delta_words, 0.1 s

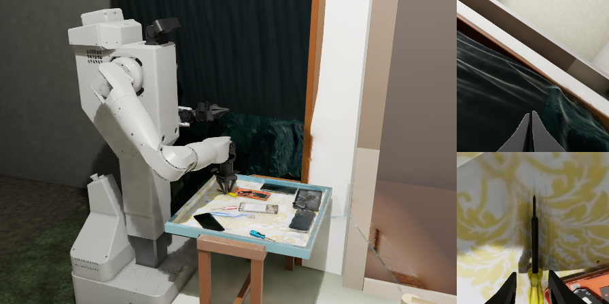R -7 857 1834, 0 100 -2, 71 1 71, 29. L -9 533 2040, 91 -26 -34, 3 83 -56, 3. Camera 877, 0 34 94, 100 0 0

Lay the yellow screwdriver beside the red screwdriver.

R down 6 away 1 tipaway 0 close 1 L right 0 close 1
